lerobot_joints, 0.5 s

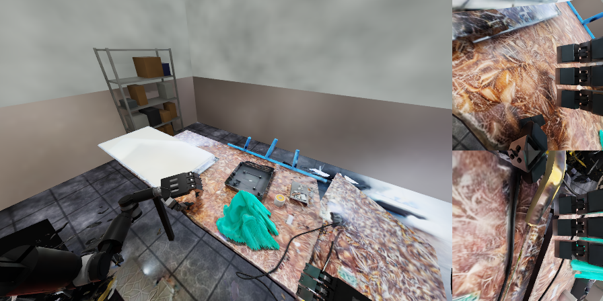R joints 56 -29 -126 -101 33 -56 -31, 164 -270 2, 32 4 -95, -90 -31 -32, 43, tips -112 -63 132, -109 -112 134, -85 -132 134, -61 -149 126. L joints -103 -72 -119 59 -100 -91 -56, 561 173 21, 29 -11 -95, 75 -58 30, 46, tips -111 65 131, -111 116 134, -87 135 133, -63 154 127. Torso joints 258. Base. Camera 34 1 679, 83 0 -55, 0 -100 0
{"right_j1.pos": 55.6, "right_j2.pos": -29.1, "right_j3.pos": -125.9, "right_j4.pos": -100.5, "right_j5.pos": 33.2, "right_j6.pos": -55.9, "right_j7.pos": -30.7, "right_grip.pos": 37, "right_thumb_x.pos": -111.6, "right_thumb_y.pos": -63.3, "right_thumb_z.pos": 132.2, "right_index_x.pos": -109.1, "right_index_y.pos": -112.5, "right_index_z.pos": 133.7, "right_middle_x.pos": -85.4, "right_middle_y.pos": -132.0, "right_middle_z.pos": 133.8, "right_ring_x.pos": -61.0, "right_ring_y.pos": -148.9, "right_ring_z.pos": 125.8, "left_j1.pos": -102.8, "left_j2.pos": -72.1, "left_j3.pos": -118.9, "left_j4.pos": 59.3, "left_j5.pos": -99.8, "left_j6.pos": -91.4, "left_j7.pos": -56.3, "left_grip.pos": 40, "left_thumb_x.pos": -111.2, "left_thumb_y.pos": 64.9, "left_thumb_z.pos": 131.4, "left_index_x.pos": -111.0, "left_index_y.pos": 115.9, "left_index_z.pos": 133.6, "left_middle_x.pos": -87.1, "left_middle_y.pos": 135.2, "left_middle_z.pos": 133.3, "left_ring_x.pos": -63.4, "left_ring_y.pos": 153.8, "left_ring_z.pos": 126.7, "t1.pos": 257.5, "forward.pos": 0.0, "left.pos": 0.0, "turn_left.pos": 0.0}

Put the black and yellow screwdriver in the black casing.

{"right_j1.pos": 55.6, "right_j2.pos": -29.1, "right_j3.pos": -125.9, "right_j4.pos": -100.5, "right_j5.pos": 33.2, "right_j6.pos": -55.9, "right_j7.pos": -30.7, "right_grip.pos": 37, "right_thumb_x.pos": -111.6, "right_thumb_y.pos": -63.0, "right_thumb_z.pos": 132.5, "right_index_x.pos": -108.6, "right_index_y.pos": -111.9, "right_index_z.pos": 133.8, "right_middle_x.pos": -85.1, "right_middle_y.pos": -131.5, "right_middle_z.pos": 133.8, "right_ring_x.pos": -60.8, "right_ring_y.pos": -148.5, "right_ring_z.pos": 125.7, "left_j1.pos": -102.3, "left_j2.pos": -69.5, "left_j3.pos": -117.9, "left_j4.pos": 58.9, "left_j5.pos": -101.2, "left_j6.pos": -97.4, "left_j7.pos": -57.5, "left_grip.pos": 40, "left_thumb_x.pos": -111.2, "left_thumb_y.pos": 64.9, "left_thumb_z.pos": 131.4, "left_index_x.pos": -111.2, "left_index_y.pos": 116.2, "left_index_z.pos": 133.8, "left_middle_x.pos": -86.5, "left_middle_y.pos": 134.4, "left_middle_z.pos": 133.1, "left_ring_x.pos": -63.7, "left_ring_y.pos": 154.2, "left_ring_z.pos": 126.8, "t1.pos": 257.5, "forward.pos": 0.0, "left.pos": 0.0, "turn_left.pos": 0.0}
